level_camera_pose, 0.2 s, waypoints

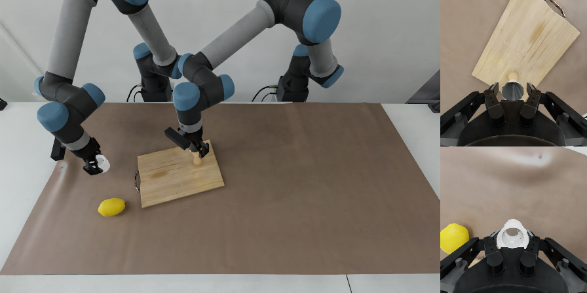R -471 729 406, 0 100 0, -25 0 97, 55. L -93 690 450, 0 100 0, -76 0 65, 66. Camera 804, 1 83 56, 100 -1 0
R382682351500600500475500597055 L477673362500600500424500565066

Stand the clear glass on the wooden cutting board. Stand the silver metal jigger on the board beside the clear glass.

R382682352500600500475500597015 L477670362500600500424500565085
